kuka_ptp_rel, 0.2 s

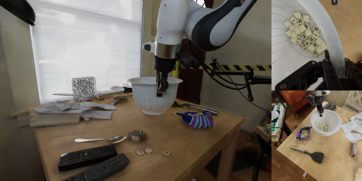R joints 3 12 -10 -131 -37 148 6, 557 -120 169, 13 -36 -92, -29 88 -38, 14. Camera 494 469 319, 26 -94 -24, -96 -28 2

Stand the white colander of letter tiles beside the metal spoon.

PTP_REL {A1 1.43, A2 2.82, A3 1.07, A4 4.37, A5 1.27, A6 -2.36, A7 0.90}
GRIP(0.0)
